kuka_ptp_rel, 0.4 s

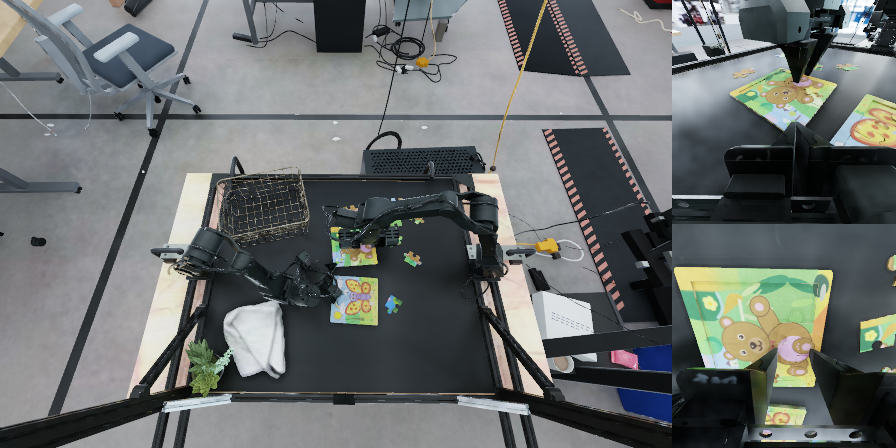R joints -12 119 84 -55 0 75, 79 -84 23, 0 0 -100, 6 -100 0, 37. L joints -16 124 46 38 -53 -33, 11 25 13, 62 -68 -39, -74 -68 0, 0. Camera -247 14 910, 42 0 -91, 0 -100 0

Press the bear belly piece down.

R: PTP_REL {A1 -1.65, A2 1.22, A3 0.28, A4 0.72, A5 0.05, A6 -1.49}
R: GRIP(2.2)
